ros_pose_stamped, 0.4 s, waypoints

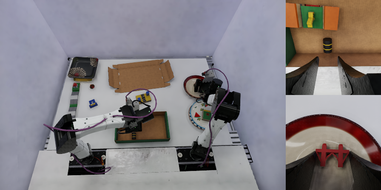R 468 -418 38, 92 9 -37, 10 -99 1, 59. L 133 41 104, 36 0 -93, 2 -100 1, 35. Camera -158 4 953, 51 -2 -86, -3 -100 1
right_pose: {position: {x: 0.4680, y: -0.4176, z: 0.0378}, orientation: {x: -0.827, y: -0.045, z: -0.560, w: 0.024}}
right_gripper: {position: 0.0592}
left_pose: {position: {x: 0.1330, y: 0.0409, z: 0.1041}, orientation: {x: 0.983, y: 0.012, z: 0.181, w: 0.001}}
left_gripper: {position: 0.0348}

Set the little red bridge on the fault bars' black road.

right_pose: {position: {x: 0.4697, y: -0.4168, z: 0.0416}, orientation: {x: -0.822, y: -0.051, z: -0.567, w: 0.023}}
right_gripper: {position: 0.0235}
left_pose: {position: {x: 0.1323, y: 0.0407, z: 0.1027}, orientation: {x: 0.984, y: 0.010, z: 0.178, w: -0.001}}
left_gripper: {position: 0.0351}
